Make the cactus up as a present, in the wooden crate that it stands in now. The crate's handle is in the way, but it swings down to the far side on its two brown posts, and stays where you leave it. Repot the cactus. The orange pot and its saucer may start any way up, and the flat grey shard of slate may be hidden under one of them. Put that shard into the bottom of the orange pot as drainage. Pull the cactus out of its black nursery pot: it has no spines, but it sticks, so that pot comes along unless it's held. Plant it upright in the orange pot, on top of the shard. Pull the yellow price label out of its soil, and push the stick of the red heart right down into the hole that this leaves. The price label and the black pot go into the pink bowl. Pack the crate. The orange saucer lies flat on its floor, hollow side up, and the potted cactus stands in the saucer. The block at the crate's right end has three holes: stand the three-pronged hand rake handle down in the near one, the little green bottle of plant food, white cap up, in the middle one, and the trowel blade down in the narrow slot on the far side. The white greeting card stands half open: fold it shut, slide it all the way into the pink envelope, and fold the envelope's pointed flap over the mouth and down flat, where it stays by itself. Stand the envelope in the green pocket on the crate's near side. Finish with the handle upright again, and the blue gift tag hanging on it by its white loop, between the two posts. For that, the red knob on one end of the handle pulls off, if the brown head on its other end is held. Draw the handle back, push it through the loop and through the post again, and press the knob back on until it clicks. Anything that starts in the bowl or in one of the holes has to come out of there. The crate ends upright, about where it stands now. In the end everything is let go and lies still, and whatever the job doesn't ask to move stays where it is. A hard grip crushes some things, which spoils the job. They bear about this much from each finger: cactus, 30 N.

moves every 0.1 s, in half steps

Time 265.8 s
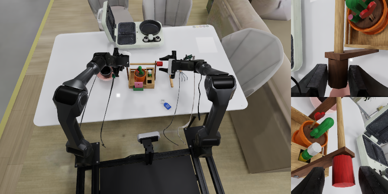C561 R519688412417539539501430571040 L467686413526579556500558419024

R496498506
R498498506
R498498506
R498500504
hold
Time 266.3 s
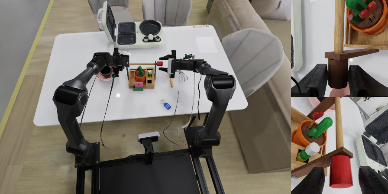C561 R518687413417539539500429571040 L467686413526579556500558419024

hold
hold
hold
R500500500500500498475
R500500500500500498475
R500500500500500498488
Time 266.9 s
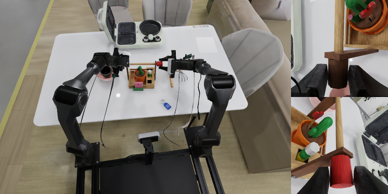C561 R518687413417539539500429570028 L467686413526579556500558419024

R500500500500500498488
R500500500500500500488
R506500500500502500490 L494500500
R512500499500506500490 L488500499
R516500499500508500490 L484502499
R518500497500510500490 L480502499
R522500499500510500490 L482504499
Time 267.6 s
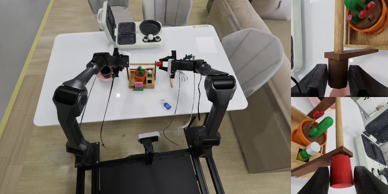C561 R519687412417539541501429570028 L467686413527578556499558419024

R526502502500512500490 L484502499
R526502504498510500490 L484502499
R524502506498508500490 L484504499
R522502505500508500490 L484502499
R522502505500508500490 L484502501
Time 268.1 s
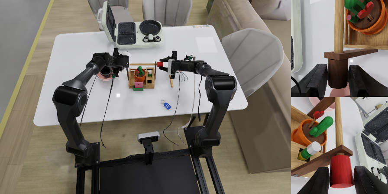C561 R519687412418539542502429570028 L467686412527578556499558419024

R522502505500508500490 L484502501
R522502507498508500490 L486502501
R520502507498506500490 L486502501
R516502507 L488502503
L496502502
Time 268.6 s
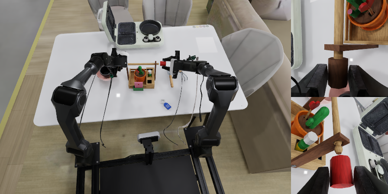C561 R524688414420540546505429570028 L465686413527578556500558419024

R488498493 L504502500
R487498491 L506502498
R487498491 L506502498
R487498491 L504502500
R488498493 L504502500
R492498496 L504500500
R496498498 L504500500
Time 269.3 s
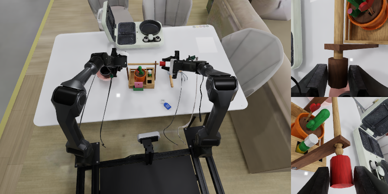C561 R523688413420539545505429570028 L465686413526578556500558419024

L504500498
L504500500
hold
R514502499500496498490 L488500499
R526502498500492500490 L472502500
R535510486494496504490 L456502499
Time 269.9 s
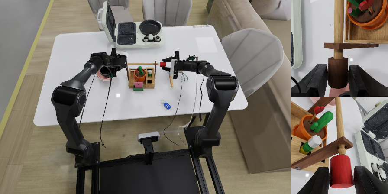C561 R524688412418539542502430571028 L463686413527578556499558419024

R545520481488504507490 L440502498
R544536465477516513490 L438502496
R543544451471524516490 L442502496
R540544444467530518490 L464500494
R540540444469532518490 L482496495
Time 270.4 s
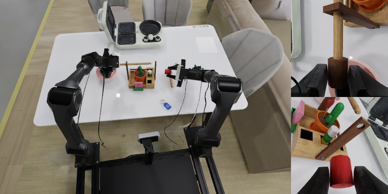C561 R531695402420540544517444581028 L454688413526579556500558418024

R541542447469534518490 L494494496
R541546447467534518490 L496494496
R542548445467534518490 L496494496
R540550442465532518490 L496494496
R540550440465530518490 L496494498
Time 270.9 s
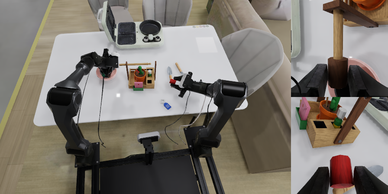C561 R539704389426542553542468585028 L453688412526579555500558418024

R538550442467528518490 L498494500
R525536457477520513490 L500494500
R518530461479516513490 L502494500
R515528461481514511490 L502496502
R515530459481512513490 L502496502
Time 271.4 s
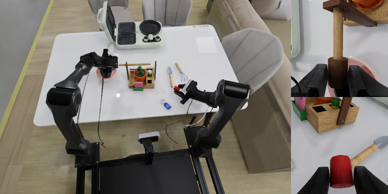C561 R545711381432546558558485580028 L453688412527579555499557418024

R510526463483510511490 L502496502
R506522468487506511490 L502496502
R502518472487504509490 L502496502
R500518472489504509490 L502496502
R498518472489502509490 L502496502
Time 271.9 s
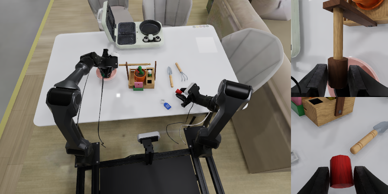C561 R548713377436548560565493576028 L453688412527579555499557418024

R500518472489502509490 L502496502
R498518474489500509490
R496516476491500509490
R491512479493498510490
R489510481494496508490
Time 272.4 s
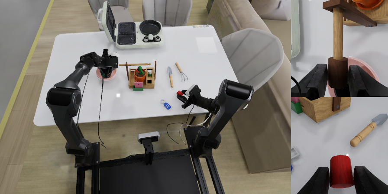C561 R549715375438549561568496573028 L453688412527579555499557418024

R489508483496494508490
R489510483496494508490
R487510483496494506490
R489506485498494504490
R491504489500494502490
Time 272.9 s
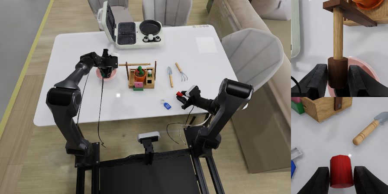C561 R549716374436548560568499573028 L453688412527579555499557418024

R494502494
R496502498
hold
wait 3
R500512500494502496490
R500522500490506493490
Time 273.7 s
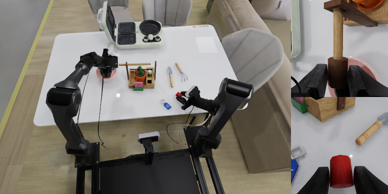C561 R548716373435548559567499574028 L453687412527579555499558418024

R502532500489508489490
R504534500487510489490
R506528500491508489490
R506522500493506492490
R504514500494504494490
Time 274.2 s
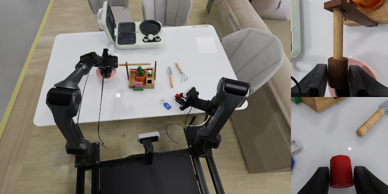C561 R548721373440554559570500571028 L453687412527579555499558418024

R504510498496502496490
R504508498498502496514
R502506498498500496512
R502506500498500498507
R502506500
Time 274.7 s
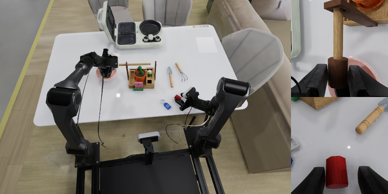C561 R548721373441555559571500571038 L453687412527579555499558418024

R502504500
hold
R513490491
R521480481
R524462471498500498500
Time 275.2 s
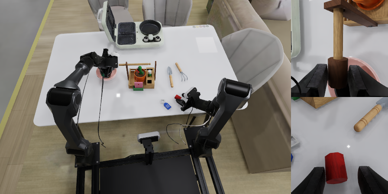C561 R550721372441556559571500571038 L453687412527579555499558418024

R518450463
R504438464492500496500
R490432467490500493500
R476450466487506491512
R466468468487510491512
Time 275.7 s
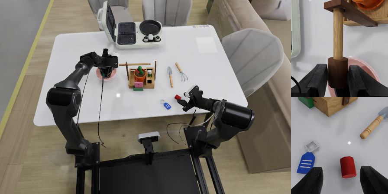C561 R548707364443561556569498572046 L453687412527579555499558418024

R460498469487514491506
R462520468486516493500
R475526476488516495500
R485524487490518495500
R489522491492516497500
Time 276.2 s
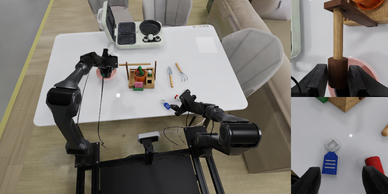C561 R539709357447566553571500571049 L453687412527579555499558418024

R491520491494516496500
R494518494494514496500
R502514498496512496500
R504514500496510496500
R502514498496508494500
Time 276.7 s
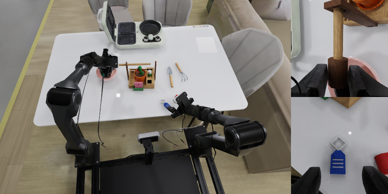C561 R536711355450568554574501568049 L453687412527579555499558418024

R500516494494506494500
R500516494494506494500
R500514494494506496500
R504512498496506496500
R508510501496506496500
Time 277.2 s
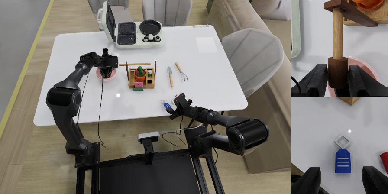C561 R534712353451569554575501566049 L453687412527579555499558418024

R510510503496504496500
R508510503496502496500
R508508501496502496500
R506508500
R506508502
